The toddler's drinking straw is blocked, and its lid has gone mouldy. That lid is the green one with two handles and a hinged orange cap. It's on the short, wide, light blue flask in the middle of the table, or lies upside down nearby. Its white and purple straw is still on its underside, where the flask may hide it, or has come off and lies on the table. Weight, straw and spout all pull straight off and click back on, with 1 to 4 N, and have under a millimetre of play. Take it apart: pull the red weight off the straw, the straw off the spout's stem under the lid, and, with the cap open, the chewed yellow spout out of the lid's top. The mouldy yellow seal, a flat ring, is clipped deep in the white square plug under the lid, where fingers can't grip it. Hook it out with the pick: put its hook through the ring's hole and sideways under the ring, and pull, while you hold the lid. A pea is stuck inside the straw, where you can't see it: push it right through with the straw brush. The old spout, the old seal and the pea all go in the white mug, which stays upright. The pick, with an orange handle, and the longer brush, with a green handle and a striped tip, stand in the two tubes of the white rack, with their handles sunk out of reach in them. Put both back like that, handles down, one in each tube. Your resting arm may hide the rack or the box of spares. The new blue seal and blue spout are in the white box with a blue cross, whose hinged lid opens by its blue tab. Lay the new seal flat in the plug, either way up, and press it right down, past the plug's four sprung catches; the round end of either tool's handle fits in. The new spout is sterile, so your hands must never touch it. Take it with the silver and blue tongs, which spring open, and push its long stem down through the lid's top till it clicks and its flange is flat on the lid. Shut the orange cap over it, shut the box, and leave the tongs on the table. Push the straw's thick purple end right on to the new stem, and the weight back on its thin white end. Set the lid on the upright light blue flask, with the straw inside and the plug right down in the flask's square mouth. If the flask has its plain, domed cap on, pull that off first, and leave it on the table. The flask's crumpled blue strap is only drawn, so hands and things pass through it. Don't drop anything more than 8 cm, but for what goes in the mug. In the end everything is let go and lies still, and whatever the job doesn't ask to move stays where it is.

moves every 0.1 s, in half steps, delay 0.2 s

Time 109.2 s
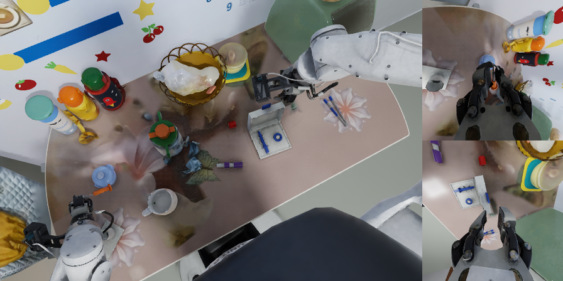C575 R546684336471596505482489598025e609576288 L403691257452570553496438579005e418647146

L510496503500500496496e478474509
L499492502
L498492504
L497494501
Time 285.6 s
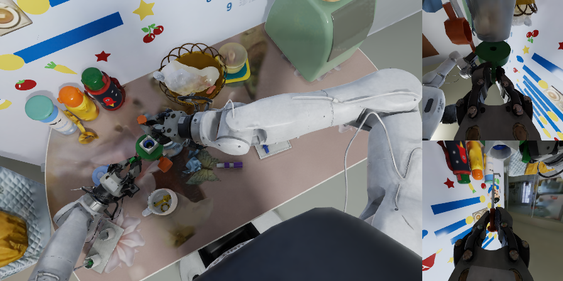C575 R453661302410540515480491402011e588626305 L443691287567493574426499567009e411641185

R496516494
R499520497500496500490e504536488
R498520495e505544485
R499514497497498501490
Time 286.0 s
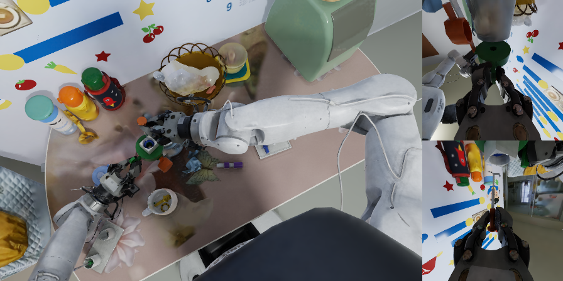C575 R452664302409539513482491402011e588630304 L443691287567493574426499567009e411641185

R498508495
hold
hold
hold
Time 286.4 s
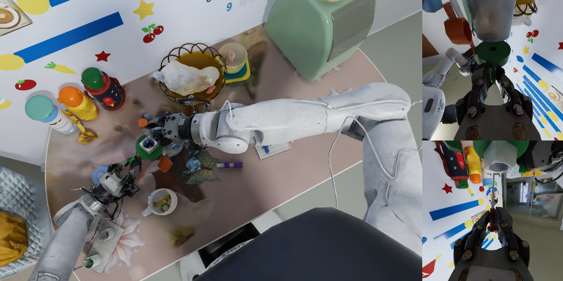C575 R452666302409539512483490402011e589635302 L443691287567493574426499567009e411641185

hold
R499502497502486501490
R498504499502472501490
R501506512504474502490
R500506513504476502490e500514496
R501510507502480501490e496522494
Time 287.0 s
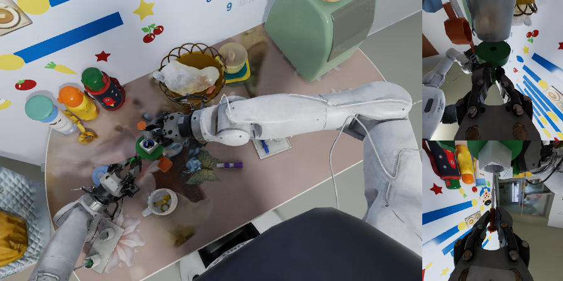C575 R452666300407538499497491400011e589635302 L443691287567493574426499567009e411641185

R499510506499484502490
R499516502500490500490
R498514504500496500490
R499510497
